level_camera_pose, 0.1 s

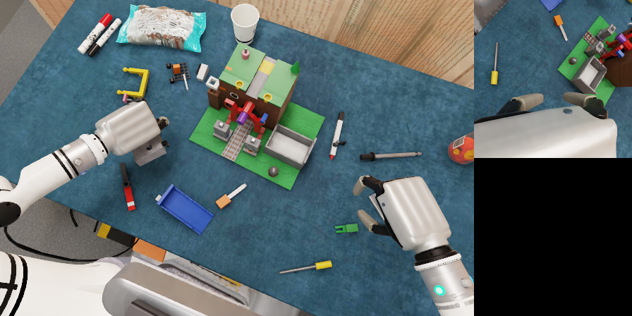R 223 566 91, -48 85 19, -18 -31 93, 27, tips -4 72 125, -2 123 132, -9 86 77, -27 86 72, -46 90 69. L -210 661 280, -9 89 45, 90 -12 43, 76, tips -3 51 136, -2 144 144, 10 86 85, 28 87 81, 46 93 78. Camera 767, 0 95 30, 100 0 0
R556641273452585519482469593027t500500500i500500500m500500500r500500500l500500500 L448665320491589545590488543076t500500500i500500500m500500500r500500500l500500500

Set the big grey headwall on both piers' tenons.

R545640278438578510479471593034t500501500i500499500 L454658314509593537593479531030
